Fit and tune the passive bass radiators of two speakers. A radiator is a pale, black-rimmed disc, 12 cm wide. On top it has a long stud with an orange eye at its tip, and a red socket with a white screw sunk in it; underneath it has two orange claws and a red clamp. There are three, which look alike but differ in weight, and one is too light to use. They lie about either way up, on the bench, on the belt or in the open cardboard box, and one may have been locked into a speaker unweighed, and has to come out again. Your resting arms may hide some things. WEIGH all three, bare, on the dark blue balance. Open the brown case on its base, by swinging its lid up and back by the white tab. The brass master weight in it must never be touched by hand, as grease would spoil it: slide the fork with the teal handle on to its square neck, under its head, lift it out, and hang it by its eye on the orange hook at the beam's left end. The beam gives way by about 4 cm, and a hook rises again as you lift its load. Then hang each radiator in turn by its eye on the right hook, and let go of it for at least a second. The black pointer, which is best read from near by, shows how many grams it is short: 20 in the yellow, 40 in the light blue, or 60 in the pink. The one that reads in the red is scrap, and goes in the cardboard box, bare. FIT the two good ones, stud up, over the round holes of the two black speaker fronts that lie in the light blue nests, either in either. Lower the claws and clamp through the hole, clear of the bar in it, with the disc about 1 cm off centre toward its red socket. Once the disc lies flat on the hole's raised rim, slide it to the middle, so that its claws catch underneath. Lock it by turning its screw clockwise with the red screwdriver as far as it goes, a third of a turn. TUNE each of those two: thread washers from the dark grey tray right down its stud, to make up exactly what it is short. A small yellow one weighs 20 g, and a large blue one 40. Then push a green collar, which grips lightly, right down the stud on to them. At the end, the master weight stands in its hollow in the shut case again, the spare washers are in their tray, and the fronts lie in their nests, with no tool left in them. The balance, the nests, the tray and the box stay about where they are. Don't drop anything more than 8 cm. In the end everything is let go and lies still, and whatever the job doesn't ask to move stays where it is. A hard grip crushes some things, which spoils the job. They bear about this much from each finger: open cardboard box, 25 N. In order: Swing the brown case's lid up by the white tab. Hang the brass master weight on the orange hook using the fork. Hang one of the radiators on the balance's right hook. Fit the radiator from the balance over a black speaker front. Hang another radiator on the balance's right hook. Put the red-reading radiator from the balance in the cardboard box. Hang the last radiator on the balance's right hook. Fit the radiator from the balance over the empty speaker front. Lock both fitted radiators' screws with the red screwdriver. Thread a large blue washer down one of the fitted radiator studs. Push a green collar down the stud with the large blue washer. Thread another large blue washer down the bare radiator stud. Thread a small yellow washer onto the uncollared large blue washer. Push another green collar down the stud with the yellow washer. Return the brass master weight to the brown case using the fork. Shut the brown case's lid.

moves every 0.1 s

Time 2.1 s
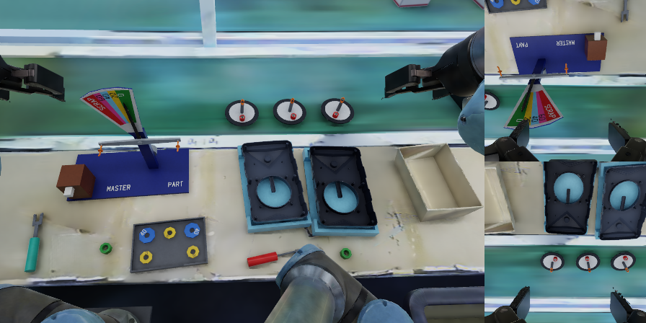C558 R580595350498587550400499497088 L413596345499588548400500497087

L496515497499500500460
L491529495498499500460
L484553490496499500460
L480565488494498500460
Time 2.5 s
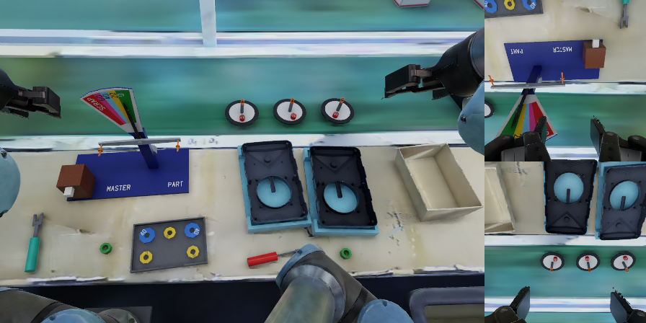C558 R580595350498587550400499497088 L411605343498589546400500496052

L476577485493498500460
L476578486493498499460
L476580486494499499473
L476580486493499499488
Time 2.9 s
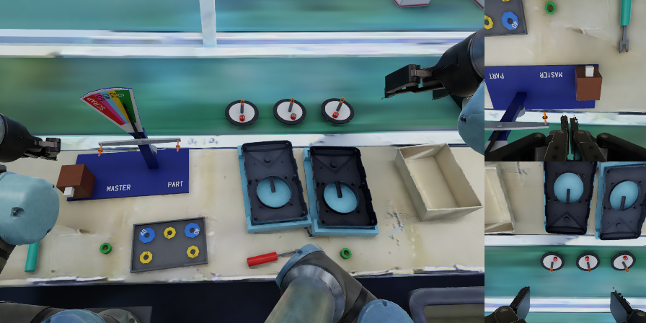C558 R580595350498587550400499497088 L401637337498593537400500494002

L475580485493498500500
L475580485493498500500
L476578485494498500500
L477577486494498500500
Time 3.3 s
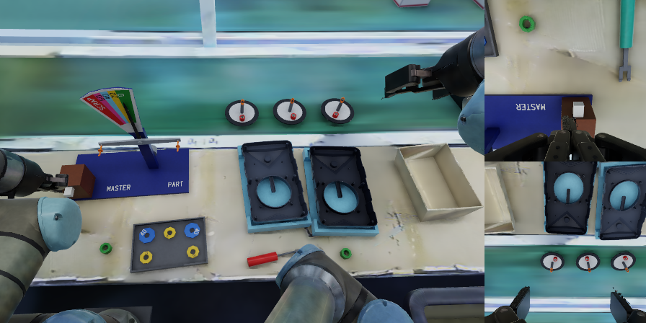C558 R580595350498587550400499497088 L393665332498596529400500492001

L483567492495499500500
L489558498497499500500
L496543505
L498537506
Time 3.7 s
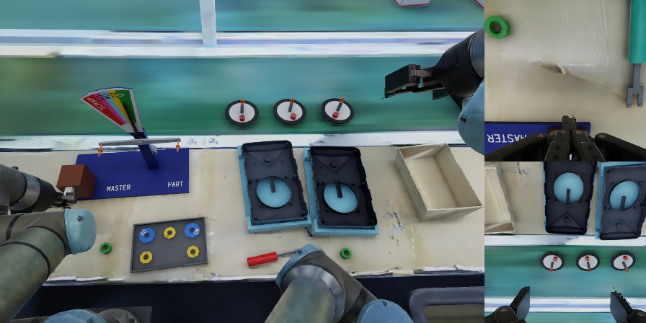C558 R580595350498587550400499497088 L389684331497596526400500490001

L499520505
L500510502
hold
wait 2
L499495507499500500500
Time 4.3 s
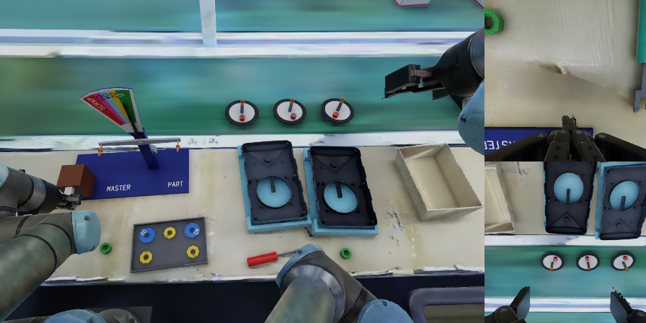C558 R580595350498587550400499497088 L389689332497597526400500490001

L498491513
L498481518496500500500
L499477517494500499500
L499473520493500499500
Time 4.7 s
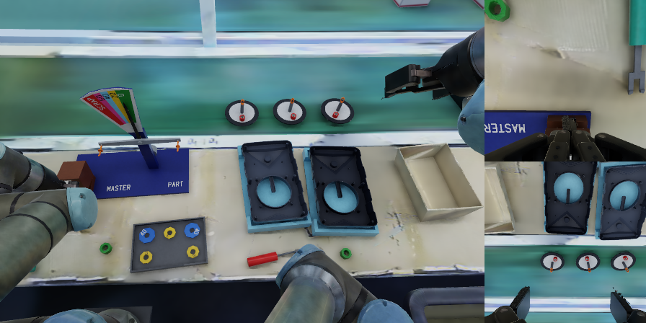C558 R580595350498587550400499497088 L388683337498598522400500490001

L499475522493500499500
L498478525493500500500
L498480527493500500500
L498485529493500500500
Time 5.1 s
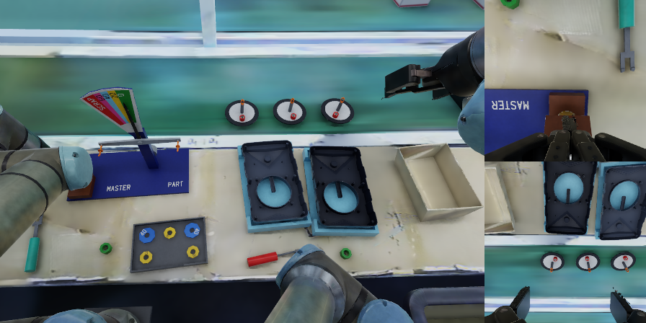C558 R580595350498587550400499497088 L387674347499599512400500490001

L498488530493500500500
L498493532493500500500
L498496532493500499500
L498501533492500499500
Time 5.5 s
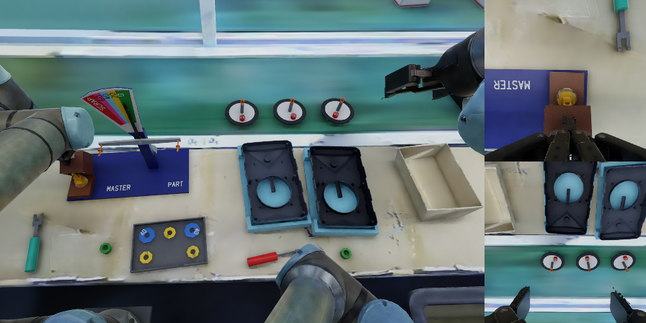C558 R580595350498587550400499497088 L386672356499600505400500490001

L498503533492500499500
L498507530493500500500
L499509527494500500500
L499507516496500500500
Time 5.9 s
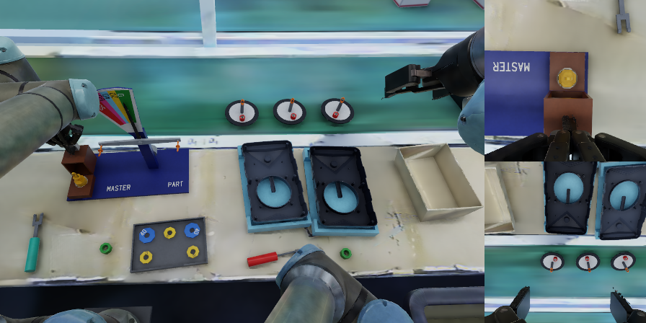C558 R580595350498587550400499497088 L385674368500600495400500490001

L500503507
hold
hold
hold
L499489494500497500500
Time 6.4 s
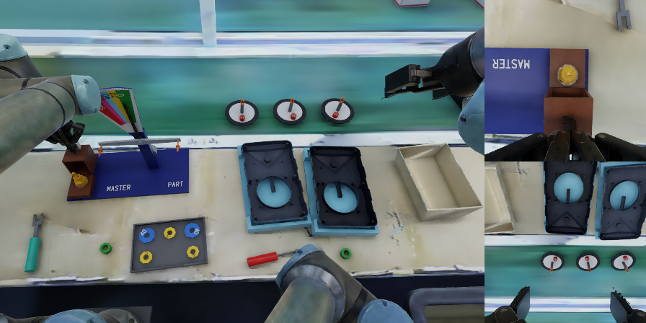C558 R580595350498587550400499497088 L385674369500600494400500490001

L498479488500493500500
L494482481500480501540
L491494478500469501540
L488504475500460501540
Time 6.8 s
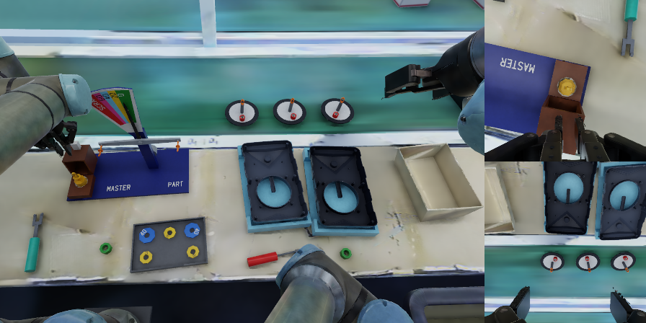C558 R580595350498587550400499497088 L383670362501600494407499464022

L487504475500459501528
L487504475500458501515
L488504474500458501500
L489505474500458501500
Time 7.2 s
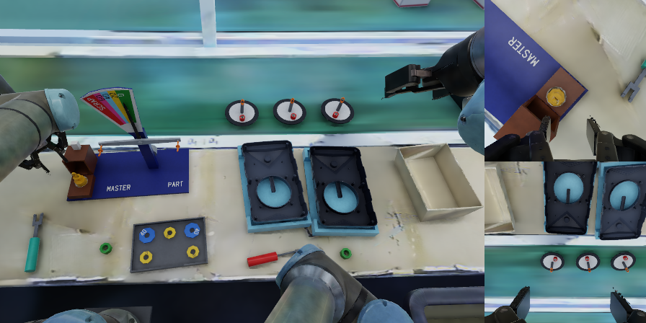C558 R580595350498587550400499497088 L379672353503600495437497422044

L489505474500459501500
L489507475500459502500
L490507475500459502500
L491508475500458502500
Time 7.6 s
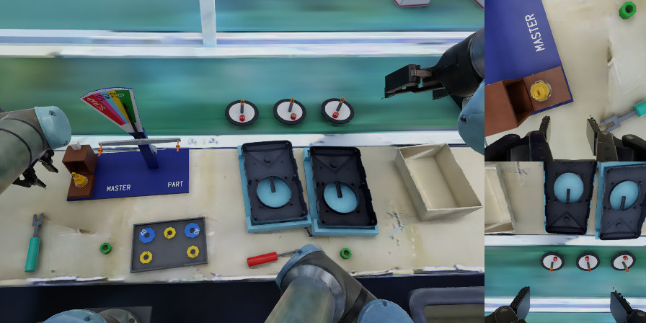C558 R580595350498587550400499497088 L376674344503600496484496401044

L491509474500458501500
L492510474501459501500
L493511474500459501500
L493510474500459501500
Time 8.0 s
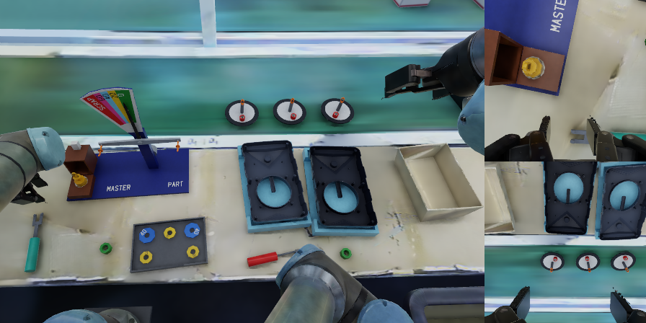C558 R580595350498587550400499497088 L373678334503600498535497406044

L493510474500458501500
L492510474500458502500
L493511475500459502500
L492511474500459501500
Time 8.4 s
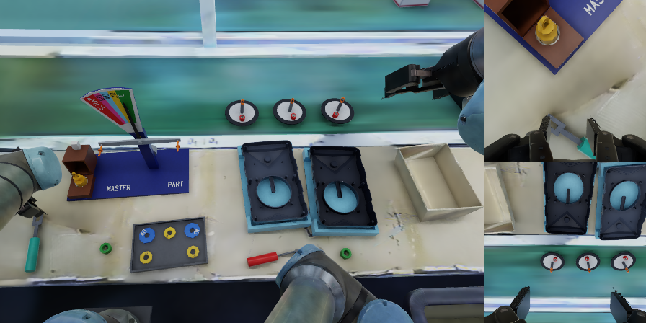C558 R580595350498587550400499497088 L371682325502600499577497437044

L493511474500459501500
L493511474500458501500
L493511474500458502500
L492510475500460502500
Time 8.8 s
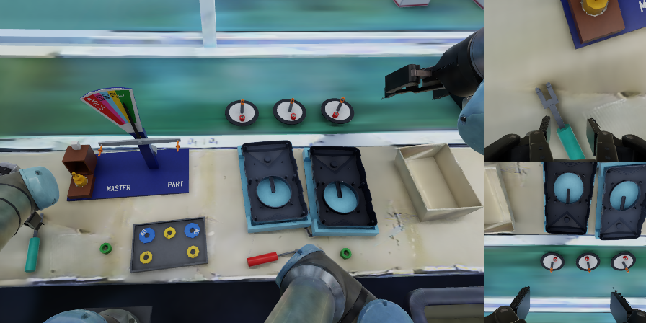C558 R580595350498587550400499497088 L369686316501600500599499484044

L493510476500462501500
L495508481500470501500
L496506485500476501500
L498503493500488501500
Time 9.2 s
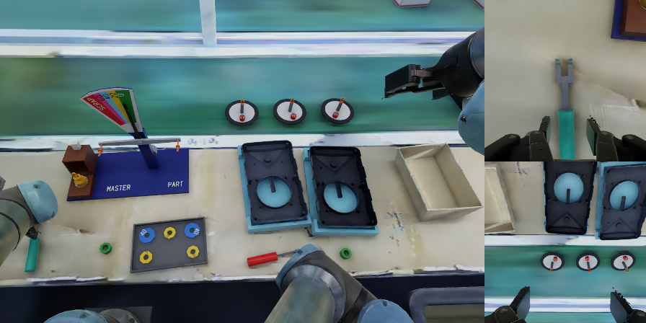C558 R580595350498587550400499497088 L367688309500600500598500520044

L498501497500495500500
hold
hold
hold
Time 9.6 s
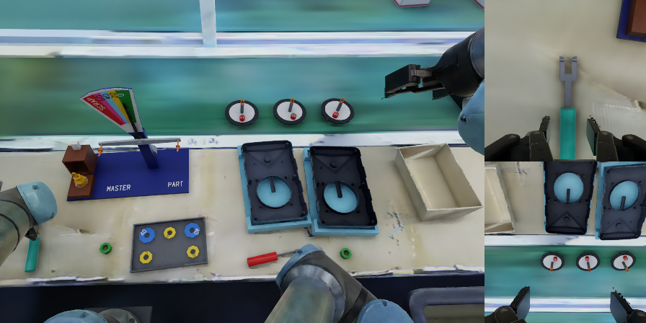C558 R580595350498587550400499497088 L367688309500600500598500522044

hold
L500510500
L500519500
L500527500
L500526500
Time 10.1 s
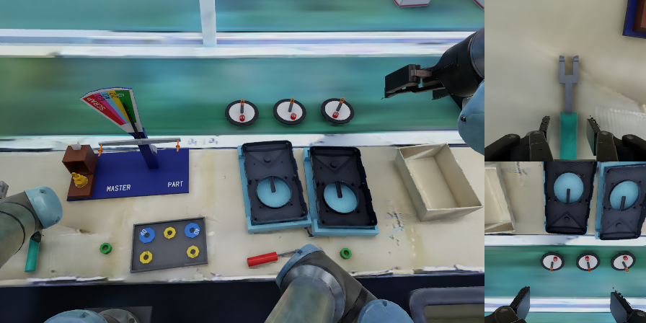C558 R580595350498587550400499497088 L367695309500600500598500522044

L500520500
L501515499
L501508499500499500460
L501505499500499500460
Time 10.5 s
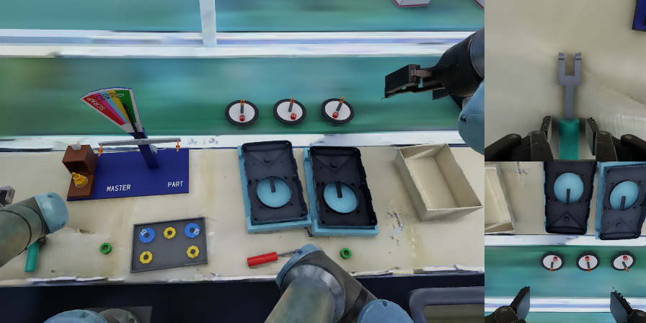C558 R580595350498587550400499497088 L367700309500600500598500522033

L500501500500500500460
L500500500500500500476
L500500499500500500478
L500500499500500500478
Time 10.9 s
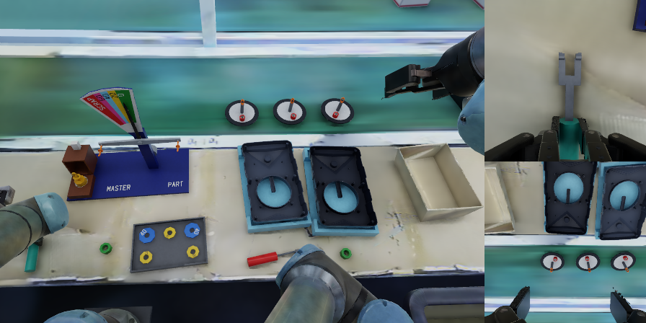C558 R580595350498587550400499497088 L367700309500600500597500522022

L500500499500500500478
L503486501500501500490
L507471503
L528467519501505500490
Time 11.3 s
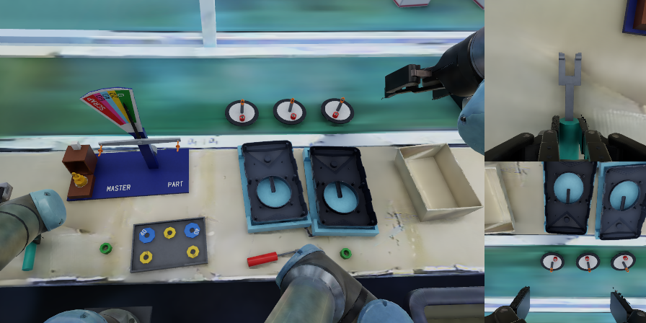C558 R580595350498587550400499497088 L369694310500600500598500521022

L547475532501508500490
L559489540500510500490
L555495536500509500490
L534504532500505500490
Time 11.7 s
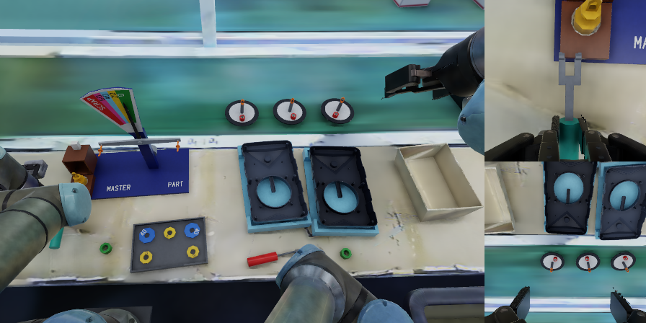C558 R580595350498587550400499497088 L385690321500600500599500512022

L516508528
L502507517
L501503508
hold
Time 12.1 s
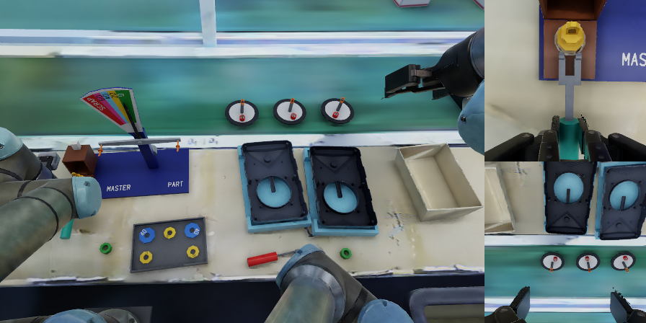C558 R580595350498587550400499497088 L389692328500600500600500510022

hold
L500499506
L500499510499501500490
L500499514
L499500515
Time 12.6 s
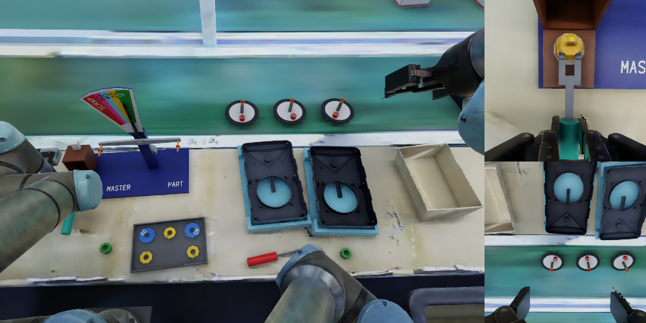C558 R580595350498587550400499497088 L389691331500600499600500509022

L499500515
L499500515
L499499512
L499498511
